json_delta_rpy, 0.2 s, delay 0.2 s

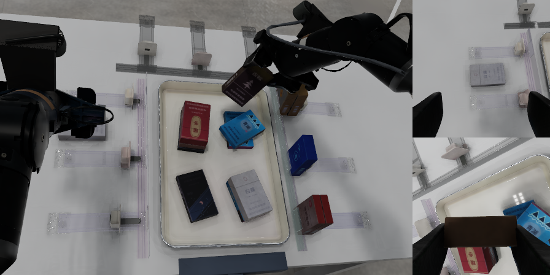R 420 -64 170, 35 31 -88, -36 -83 -43, 53. L 279 284 259, 63 -2 -77, -4 -100 0, 72. Camera -8 199 719, 45 -23 -87, -9 -97 21

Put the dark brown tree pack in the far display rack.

{"right": {"position": {"x": 13.3, "y": -12.8, "z": 6.0}, "rotation": {"roll": -6.3, "pitch": -3.3, "yaw": 3.6}, "grip": 0.48}, "left": {"grip": 0.71}}
